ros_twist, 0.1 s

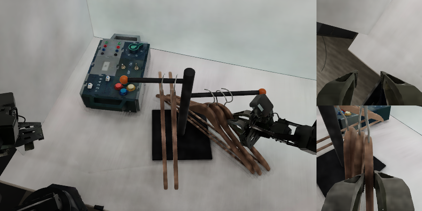R 368 -165 142, 48 71 -51, 83 -56 1, 12. L 153 440 183, 5 30 -95, 50 -83 -24, 39. Camera -88 5 835, 56 8 -82, 14 -99 0

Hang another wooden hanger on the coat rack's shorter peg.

right_twist: {linear: {x: 0.002, y: -0.002, z: 0.015}, angular: {x: 0.00, y: 0.00, z: 0.00}}
right_gripper: {position: 0.000}
left_twist: {linear: {x: 0.000, y: 0.000, z: 0.000}, angular: {x: 0.00, y: 0.00, z: 0.00}}
left_gripper: {position: 0.040}
